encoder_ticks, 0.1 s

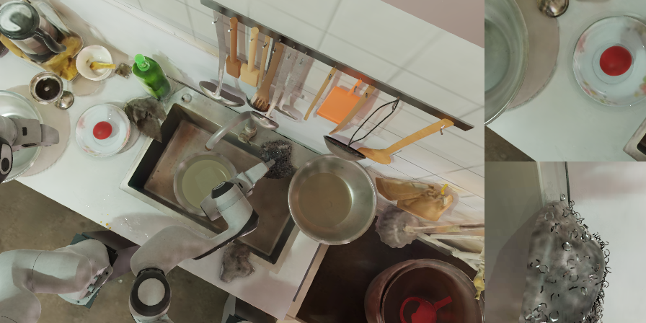R joints 92 87 -64 -114 -70 165 125, 583 -109 210, 89 -43 -18, 16 -9 98, 75. L joints 24 -36 12 -152 8 117 40, 281 519 522, 0 0 -100, 58 -82 0, 77. Camera 364 -106 1629, 13 6 -99, 45 -89 0
3099,3038,1325,750,1250,3925,3468,75,2316,1636,2189,315,2141,3376,2501,77

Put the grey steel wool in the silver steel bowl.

3033,3037,1328,814,1234,3917,3451,64,2316,1636,2189,315,2141,3376,2501,78
